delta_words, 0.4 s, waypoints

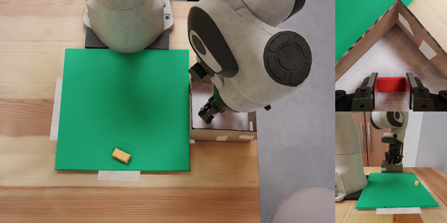R 94 874 335, -17 97 19, 72 -1 69, 28. Camera 896, 0 94 34, 100 0 0

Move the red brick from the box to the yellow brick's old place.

R left 17 up 74 near 6 tipnear 1 cw 2 close 28
